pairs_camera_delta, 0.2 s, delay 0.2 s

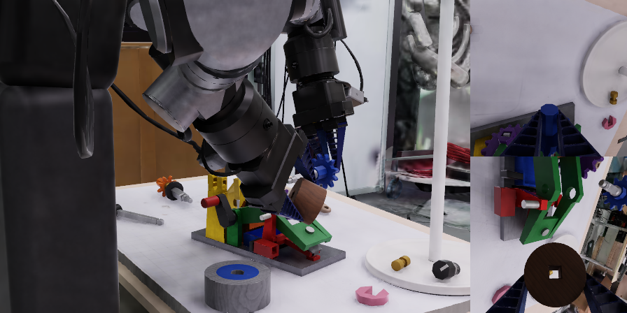R 99 61 984, 44 56 70, 37 -82 43, 58. L 170 17 1190, 23 97 -2, 64 -17 -75, 18. Camera 385, 0 -98 -21

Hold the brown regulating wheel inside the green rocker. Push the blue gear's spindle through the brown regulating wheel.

R: position x=-2 y=-4 z=+6 rotation rx=-1.3 ry=-3.4 rz=-2.9 grip=-41 | L: position x=+9 y=+19 z=+0 rotation rx=-1.4 ry=-2.4 rz=+0.5 grip=-18
